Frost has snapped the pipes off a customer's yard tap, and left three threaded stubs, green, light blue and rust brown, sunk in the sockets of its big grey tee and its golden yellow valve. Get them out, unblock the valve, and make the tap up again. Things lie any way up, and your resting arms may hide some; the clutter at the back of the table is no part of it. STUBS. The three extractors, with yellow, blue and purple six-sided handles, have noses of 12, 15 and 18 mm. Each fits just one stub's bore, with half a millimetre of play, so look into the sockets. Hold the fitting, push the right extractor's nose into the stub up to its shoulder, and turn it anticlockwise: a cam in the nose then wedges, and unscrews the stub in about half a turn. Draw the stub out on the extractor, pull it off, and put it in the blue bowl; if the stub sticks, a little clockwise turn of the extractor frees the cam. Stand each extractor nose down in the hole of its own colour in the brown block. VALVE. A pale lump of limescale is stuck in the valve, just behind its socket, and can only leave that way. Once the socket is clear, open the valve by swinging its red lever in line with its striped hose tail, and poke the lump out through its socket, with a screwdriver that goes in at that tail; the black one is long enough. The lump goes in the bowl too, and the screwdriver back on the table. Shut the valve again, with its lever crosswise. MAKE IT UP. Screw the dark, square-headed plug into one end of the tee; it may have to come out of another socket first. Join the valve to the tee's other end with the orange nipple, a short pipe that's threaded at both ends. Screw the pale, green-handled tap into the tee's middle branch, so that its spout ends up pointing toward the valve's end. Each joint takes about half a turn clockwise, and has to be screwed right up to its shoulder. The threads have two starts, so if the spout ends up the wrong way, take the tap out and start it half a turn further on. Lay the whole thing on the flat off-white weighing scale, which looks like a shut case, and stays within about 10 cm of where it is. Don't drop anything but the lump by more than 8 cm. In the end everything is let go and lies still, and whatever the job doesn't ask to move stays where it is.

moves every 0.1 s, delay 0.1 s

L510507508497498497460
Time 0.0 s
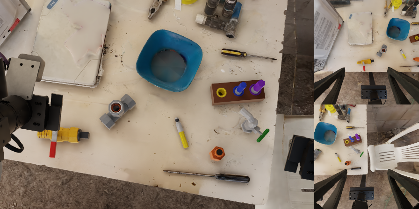C576 R576670272509590543598500481090 L439671297507589546598501483090

L520514516494497495460
L529521522492495493469
L532521524492492493491
L531518524494490493495
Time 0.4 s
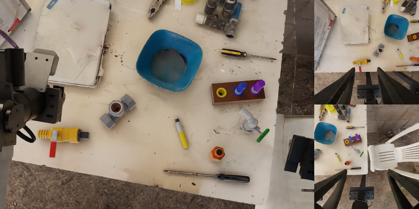C576 R576670272509590543598500481090 L446677300511592538598495483044

L522510518496491495500
L523510517497491496500
L526511516496491496500
L532515516495491496500
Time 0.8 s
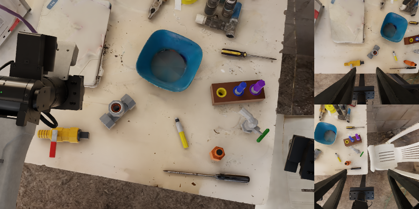C576 R576670272509590543598500481090 L455683305513594531599490489042

L534520515494490496500
L534521513494489497500
L534520512494489498500
L525514510496491498500
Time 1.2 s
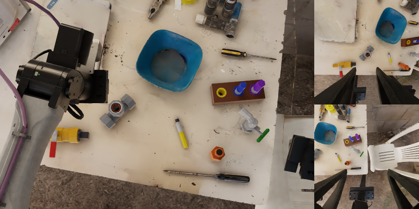C576 R576670272509590543598500481090 L467691308515596523599486496042

L525514509496491499500
L527516506496491499500
L532519505495491500500
L536524502494491500500
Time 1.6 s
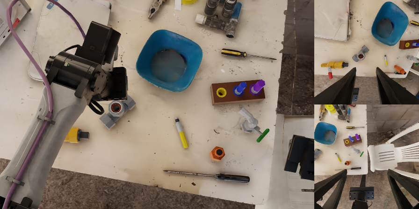C576 R576670272509590543598500481090 L477699309514598517599485503042

L534524501494490501500
L532523500495490501500
L532523498495490502500
L532524496496490503500
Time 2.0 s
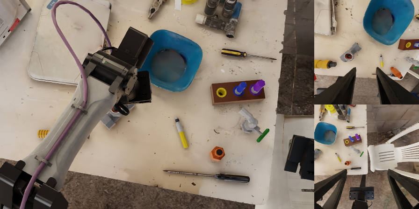C576 R576670272509590543598500481090 L487707308513599510599486509042

L532525495495489503500
L524519497497491503500
L522519495497491503500
L523521493497491504500
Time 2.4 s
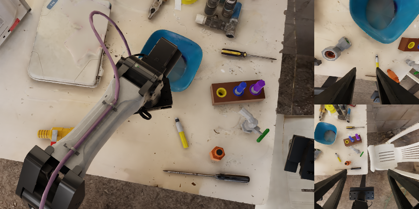C576 R576670272509590543598500481090 L498716305510599505598490516042

L526524490496491505500
L526526488496492505500
L521523488497492505500
L515518490498492504500
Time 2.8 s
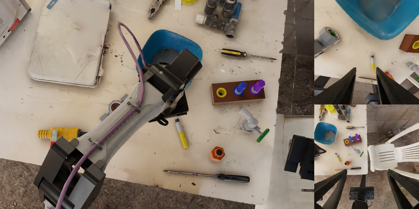C576 R576670272509590543598500481090 L507724301506600502598493521042

L512514493499493504500
L509513494499494504500
L506512495499495504500
L503508497499496504500
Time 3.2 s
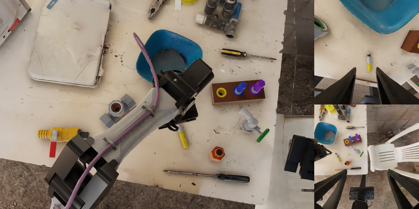C576 R576670272509590543598500481090 L511727298505600501597495525042

L502506497499496504500
L502506497499497504500
L503507495499497504500
L503508494499497504500
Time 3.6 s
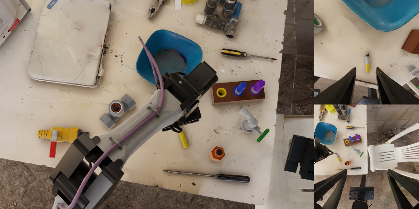C576 R576670272509590543598500481090 L513729297504600500596496527042

L503508495499497504500
L500506497499498504500
L498504498499498504500
L497502499500498503500
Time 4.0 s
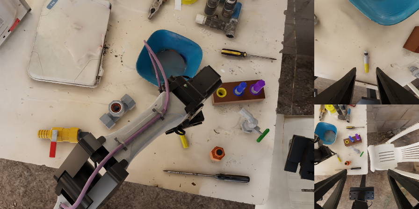C576 R576670272509590543598500481090 L514731296503600499596497529042

L497502499500499503500
L497502499500499503500
L497502498499499504500
L497502498499499503500
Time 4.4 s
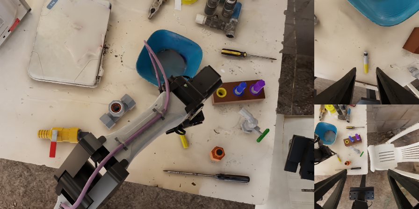C576 R576670272509590543598500481090 L514731296503600500596497529042

L497501498499500503500
L497501498
L497500498
hold
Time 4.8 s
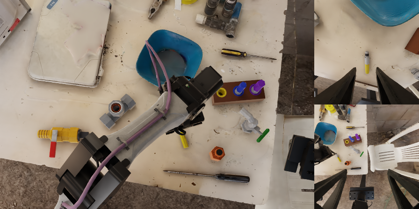C576 R576670272509590543598500481090 L514731296501600500595499530042

hold
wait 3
L502507500
L503515500500499499500
L504523499
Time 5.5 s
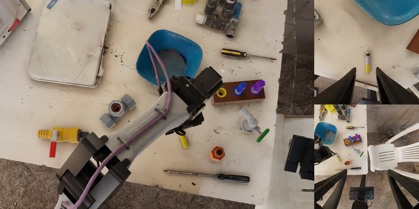C576 R576670272509590543598500481090 L514732296500600499596500530042

L502527498500498500500
L501527497
L501519498
L501516500
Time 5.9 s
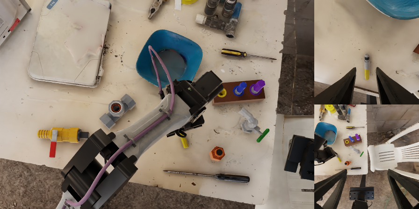C576 R576670272509590543598500481090 L514738295500600499595501530042

L500515500
L499516499
L498517498
L498516497
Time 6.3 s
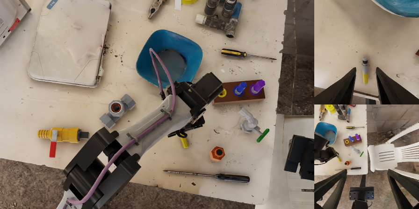C576 R576670272509590543598500481090 L515740296501600500595500531042

L498515498
L498515498
L498512498
L497510497
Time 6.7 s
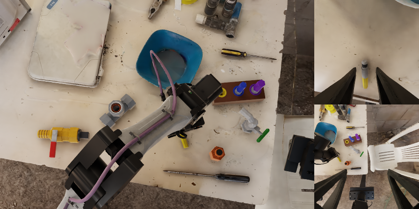C576 R576670272509590543598500481090 L515743296501600500595499531042

L497508497
L497507497
L497506497
L497506497
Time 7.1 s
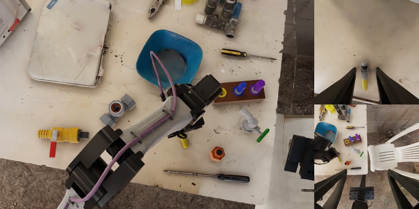C576 R576670272509590543598500481090 L515744296501600500595499531042

L497505497
L498504498
L498504498
L498504498
L498504498
L498504498
L498504498
L498504498
L498504498
L497504498
L497504498
L497504498499499500460
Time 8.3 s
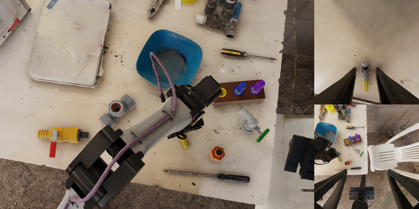C576 R576671272509590543598500481090 L515744296500600500595499531042

L498504498499499500460
L498504498499499500481
L499504498499499500487
L498504498498500500487
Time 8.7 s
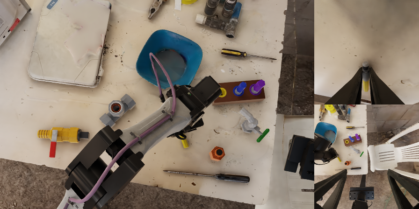C576 R576671272509590543598500481090 L515744296500600501595499532014

L498504498498500500487
L498504498
L499504498
L499504497
L499503497
L499504498
L499504498
L499504498
L499504498
L499504498
L499504498
L499504498
L499504498
L498503498
R500500500500500500460 L498500498
R500500500500500500460 L498496498
R500500500500500500465 L499490498
R500500500500500500485 L499484497
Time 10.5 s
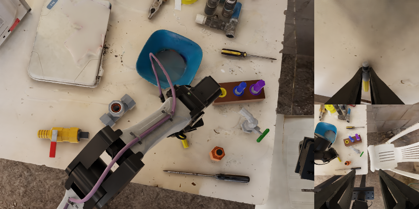C576 R576671272509590543598500481047 L515744296501600501595499532014

R500500500500500500492 L499478497
R500500501 L498471498
R496507510503498501500 L502460500
R492514519505496502500 L507449504500499496490
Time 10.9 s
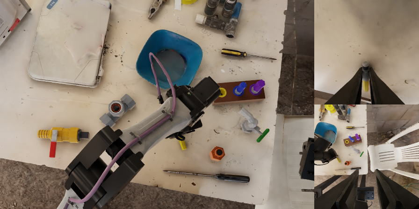C576 R576671272509590544598500481036 L513744294498600498595503532014

R486523527508494504500 L512447507498497492490
R480523533512492505500 L513450507496496490490
R479519535514492506500 L513456504494495489490
R476516535516492506500 L512460505492494488490
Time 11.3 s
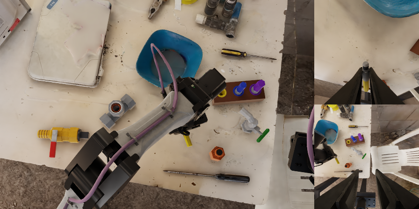C576 R573681278504589545599503486036 L517735296502600496594500533015

R474515535517492506500 L513464504490493487490
R473516532517491507500 L514467504489493487490
R471516530517491507500 L514475503487493487490
R469515528518490508500 L514481502486493487490
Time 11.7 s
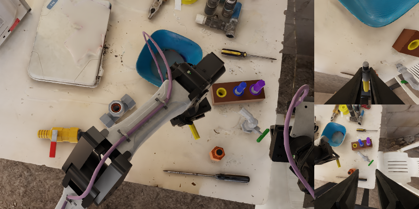C576 R566690285495584554599509495036 L520727298513599490592492539015

R465516526518489508500 L514482502485493487490
R473506521516492507500 L511482501489494489490
R472505518516492507500 L512484503490494488490
R469506515517491508500 L513486503489494487490
